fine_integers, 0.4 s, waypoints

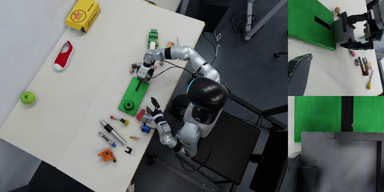R 344 -72 31, -3 49 -87, 100 7 0, 64. L 227 68 110, 77 -56 -31, -3 -51 86, 80. Camera 156 274 1159, 11 -21 -97, -88 -47 0
34371,-7160,3072,-18557,-19954,-4928,6400,22737,6764,11011,19365,4850,9265,8020

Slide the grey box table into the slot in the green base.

34269,-5991,3065,-18548,-20037,-4859,2350,22730,6758,11011,19359,4852,9265,8020
